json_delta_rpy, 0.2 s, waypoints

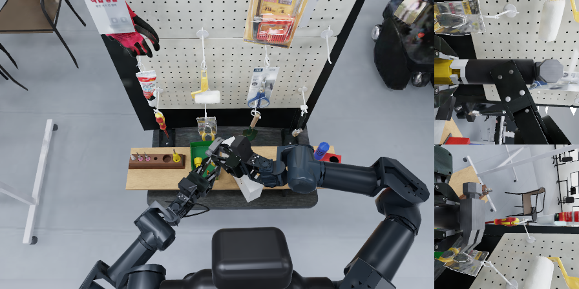R 436 64 414, 54 73 -43, 80 -60 -1, 30. L 436 71 330, 81 -59 -1, -59 -81 -1, 30. Camera 15 48 1322, 44 1 -90, -1 -100 -2

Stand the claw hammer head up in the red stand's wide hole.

{"right": {"position": {"x": -4.7, "y": -0.1, "z": -11.8}, "rotation": {"roll": -0.7, "pitch": 1.4, "yaw": -8.3}, "grip": 0.00}, "left": {"position": {"x": -2.1, "y": -2.2, "z": -0.1}, "rotation": {"roll": 0.0, "pitch": 0.0, "yaw": 8.3}, "grip": 0.00}}
